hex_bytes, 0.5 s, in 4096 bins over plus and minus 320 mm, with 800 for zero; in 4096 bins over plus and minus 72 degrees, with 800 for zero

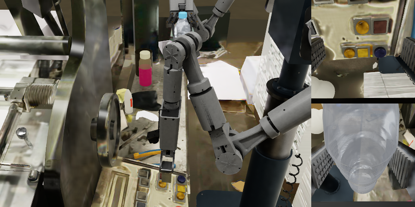R 105 447 1171, 0 57 -82, -100 2 2, 56. L 34 590 595, -1 100 0, 12 1 99, 81. Camera 699, 0 55 84, 100 0 0

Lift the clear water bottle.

B3B8BD9A57E47EE80A6E2800800800800800800000
